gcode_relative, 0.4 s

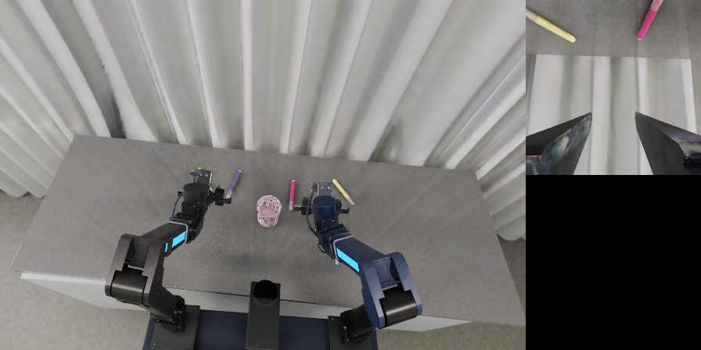R 397 -162 203, 83 0 -55, -1 100 -1, 45. L 411 201 208, 84 -9 -54, 11 99 0, 46. Camera -91 14 1125, 52 1 -85, 6 -100 2

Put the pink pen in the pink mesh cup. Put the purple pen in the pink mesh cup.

T1 G91 G1 X43.5 Y24.0 Z-29.8 A0.3 B8.5 C-0.5 S36.6
T2 G91 G1 X48.3 Y-12.6 Z-31.0 A1.6 B8.5 C-1.3 S36.8
